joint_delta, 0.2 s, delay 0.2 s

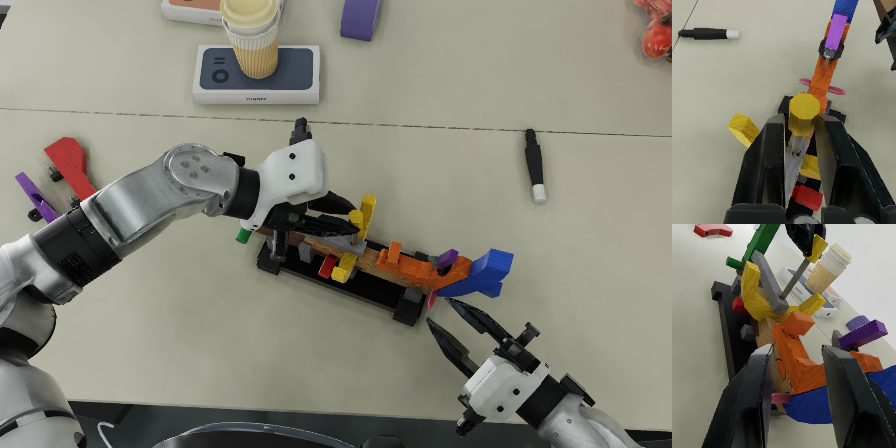R joints -1 -78 42 -12 17 -41 -7, 230 -105 115, 60 79 -9, 70 -47 54, 24. L joints -65 57 -54 -1 -57 22 -44, 309 2 150, 12 -87 -47, -99 -14 1, 14. Camera 62 -18 683, 41 6 -91, 14 -99 0

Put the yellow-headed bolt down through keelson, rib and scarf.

L504500494499507500502486
